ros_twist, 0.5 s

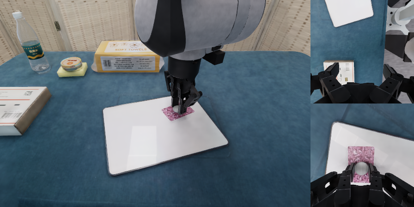R 467 -55 31, 0 0 -100, -85 -53 0, 26. L 326 257 302, -4 -2 -100, -100 -3 4, 85. Camera 104 -6 342, 76 4 -65, 5 -100 0

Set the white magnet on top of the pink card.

right_twist: {linear: {x: 0.001, y: 0.000, z: -0.001}, angular: {x: 0.00, y: 0.00, z: 0.00}}
right_gripper: {position: 0.060}
left_twist: {linear: {x: 0.000, y: 0.000, z: 0.000}, angular: {x: 0.00, y: 0.00, z: 0.00}}
left_gripper: {position: 0.085}
